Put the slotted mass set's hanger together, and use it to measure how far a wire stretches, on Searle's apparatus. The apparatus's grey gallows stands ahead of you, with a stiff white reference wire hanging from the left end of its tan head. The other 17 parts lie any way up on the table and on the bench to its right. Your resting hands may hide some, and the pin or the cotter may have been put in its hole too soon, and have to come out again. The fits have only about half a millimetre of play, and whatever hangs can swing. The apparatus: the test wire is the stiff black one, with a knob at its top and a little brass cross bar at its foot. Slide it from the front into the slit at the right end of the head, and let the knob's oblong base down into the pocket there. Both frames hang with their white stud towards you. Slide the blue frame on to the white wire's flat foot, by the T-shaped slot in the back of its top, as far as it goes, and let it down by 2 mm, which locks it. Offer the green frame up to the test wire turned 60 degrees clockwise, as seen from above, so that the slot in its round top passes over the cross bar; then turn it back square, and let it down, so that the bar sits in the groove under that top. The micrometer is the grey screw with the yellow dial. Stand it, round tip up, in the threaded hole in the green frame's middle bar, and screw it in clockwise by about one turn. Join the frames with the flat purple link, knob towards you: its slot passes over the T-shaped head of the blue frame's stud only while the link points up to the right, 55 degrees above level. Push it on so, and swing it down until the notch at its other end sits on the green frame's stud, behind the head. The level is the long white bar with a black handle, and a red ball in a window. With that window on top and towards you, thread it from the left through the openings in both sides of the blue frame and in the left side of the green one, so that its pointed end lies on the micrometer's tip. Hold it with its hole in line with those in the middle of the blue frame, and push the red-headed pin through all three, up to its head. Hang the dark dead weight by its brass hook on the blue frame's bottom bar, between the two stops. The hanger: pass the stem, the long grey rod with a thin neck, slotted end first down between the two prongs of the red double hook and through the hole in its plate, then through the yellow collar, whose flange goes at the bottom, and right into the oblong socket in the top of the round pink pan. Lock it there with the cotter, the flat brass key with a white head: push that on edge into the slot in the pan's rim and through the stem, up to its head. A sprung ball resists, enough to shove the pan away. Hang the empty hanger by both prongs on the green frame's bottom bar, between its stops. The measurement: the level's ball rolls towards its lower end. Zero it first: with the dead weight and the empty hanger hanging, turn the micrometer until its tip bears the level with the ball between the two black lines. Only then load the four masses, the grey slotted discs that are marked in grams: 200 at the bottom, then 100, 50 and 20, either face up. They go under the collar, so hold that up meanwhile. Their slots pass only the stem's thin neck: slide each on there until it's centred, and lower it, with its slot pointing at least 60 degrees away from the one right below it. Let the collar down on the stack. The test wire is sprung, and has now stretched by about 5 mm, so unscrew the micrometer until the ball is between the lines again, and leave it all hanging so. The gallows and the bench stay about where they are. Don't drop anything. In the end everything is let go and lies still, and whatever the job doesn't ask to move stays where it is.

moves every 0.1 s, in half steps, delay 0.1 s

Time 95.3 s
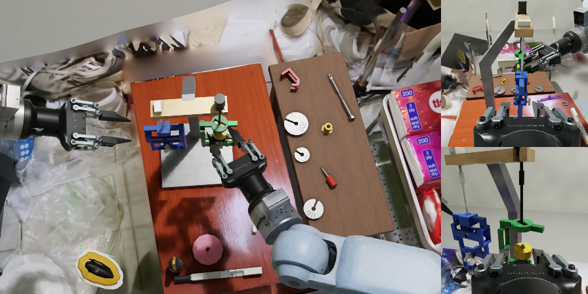C572 R500771346453529584588503548038e621730260 L461761341587549506507501400038e378700251

R500494502
R500496502
R500494502
R500494504
R500494504
R500496502
R500496502
R500496502
R500496502
R500496502
R500496502
R500496502
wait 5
R504500498502492500500
R506500496504482500500
R512502495506472498500
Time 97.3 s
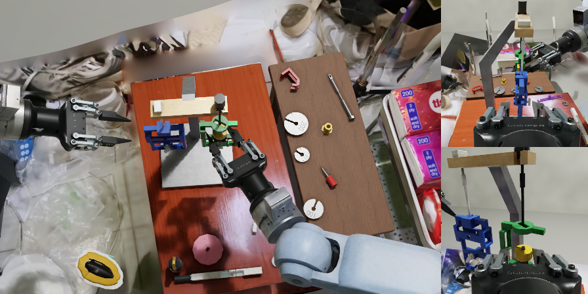C572 R500770346450528582586503552038e623728260 L461761341587549506507501400038e378700251

R512504493506466498500
R512506497504464498500
R508508501500464498500
R508506505500466498500
R509504507502466498500
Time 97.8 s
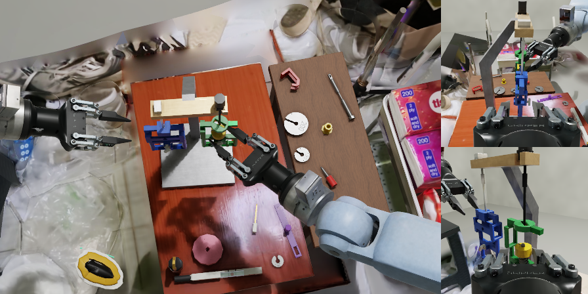C572 R500770344426526562564502577038e631715260 L461761341587549506507501400038e378700251

R509504507502464498500
R511504511502466498500e499494510
R511504513502466498500e493502515
R509504509502466500500
R509504511502466500500
